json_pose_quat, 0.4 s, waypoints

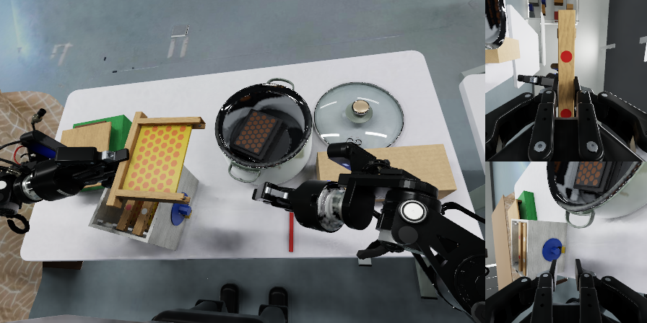R 315 -125 202, 25 72 -65, -4 -66 -75, 27. L 338 105 318, 27 -96 8, 0 8 100, 21. Camera 166 -195 726, 38 20 -90, 10 -98 -18
{"right": {"position": [0.315, -0.125, 0.202], "rotation": [0.405, -0.906, 0.068, -0.106], "gripper": 0.027}, "left": {"position": [0.338, 0.105, 0.318], "rotation": [0.729, 0.671, 0.101, 0.091], "gripper": 0.021}}

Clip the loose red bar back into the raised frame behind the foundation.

{"right": {"position": [0.310, -0.152, 0.110], "rotation": [0.172, -0.980, 0.014, -0.101], "gripper": 0.030}, "left": {"gripper": 0.000}}
